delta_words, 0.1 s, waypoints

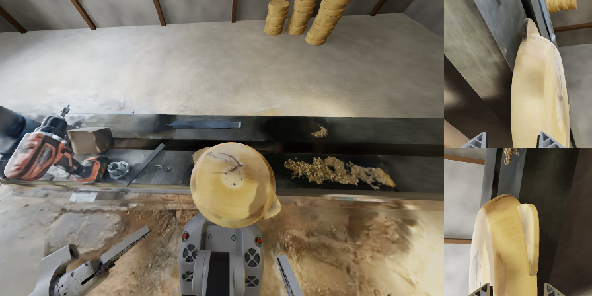R 163 494 -118, -17 34 93, 15 94 -32, 37. L -256 495 -43, 70 34 63, 32 -94 16, 37. Base. Camera 563, -2 89 46, 100 2 0

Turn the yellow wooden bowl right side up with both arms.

R right 0 tipaway 0 open 1 L away 1 tipaway 0 close 1 B509497501
